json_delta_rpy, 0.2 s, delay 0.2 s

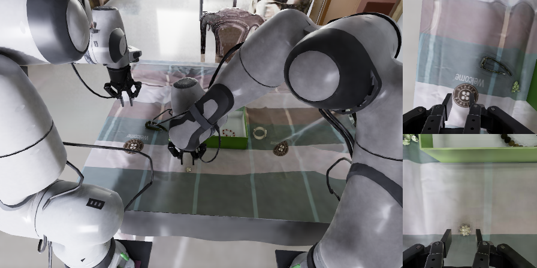R 368 92 49, -1 -1 -100, 0 -100 1, 40. L 538 345 179, 0 0 -100, 16 -99 0, 30. Camera -214 24 800, 70 2 -72, 6 -100 2

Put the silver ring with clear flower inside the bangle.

{"right": {"position": {"x": -0.2, "y": -0.2, "z": -0.4}}}
